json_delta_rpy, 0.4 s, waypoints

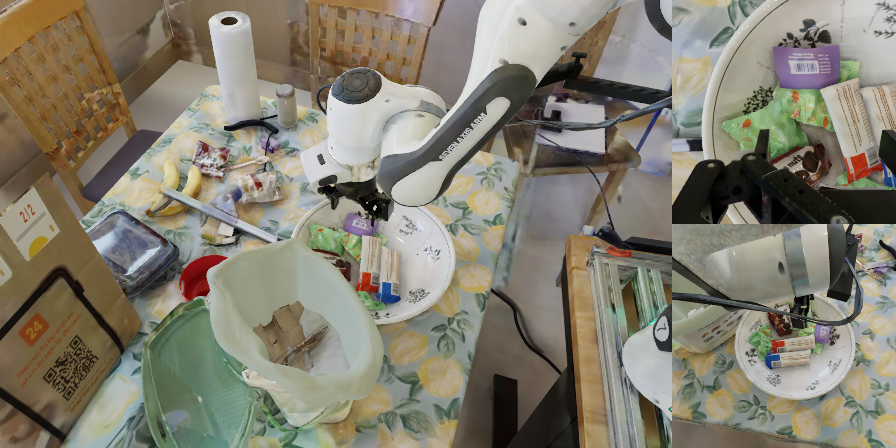R 545 -204 137, 2 -19 -98, -97 25 -7, 82. Camera 441 465 902, 13 -63 -76, -98 -21 0

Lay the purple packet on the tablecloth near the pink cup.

{"arm": {"position": {"x": -4.0, "y": -48.5, "z": -64.1}, "rotation": {"roll": -2.9, "pitch": 3.0, "yaw": 7.9}}}
